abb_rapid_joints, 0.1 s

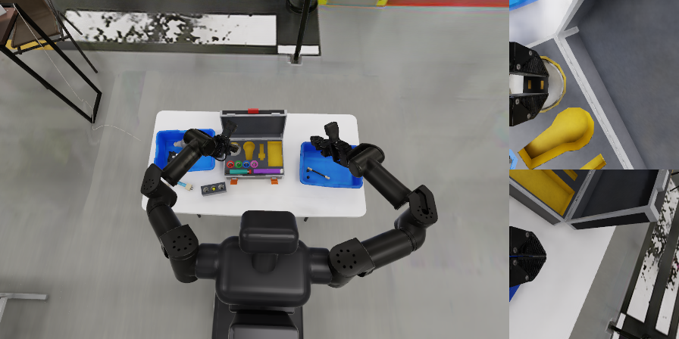R joints -77 -67 86 -102 -84 30 -5, 569 -233 200, 61 37 -71, 52 -86 0, 0. L joints -62 38 -62 -81 82 64 20, 556 163 89, 38 -20 -90, -45 -89 1, 20. Camera 26 19 1330, 31 2 -95, 5 -100 0
T_ROB_R: MoveAbsJ [-76.9,-66.8,86.4,-101.9,-84.3,30.3,-5.0], vmax, fine, tool0;
T_ROB_R: g_MoveTo 0.0;
T_ROB_L: MoveAbsJ [-61.6,37.8,-62.0,-81.3,81.6,63.5,20.1], vmax, fine, tool0;
T_ROB_L: g_MoveTo 20.0;

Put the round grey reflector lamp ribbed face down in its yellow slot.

T_ROB_L: MoveAbsJ [-61.6,37.8,-62.0,-81.3,81.5,63.5,20.0], vmax, fine, tool0;
T_ROB_L: g_MoveTo 9.2;
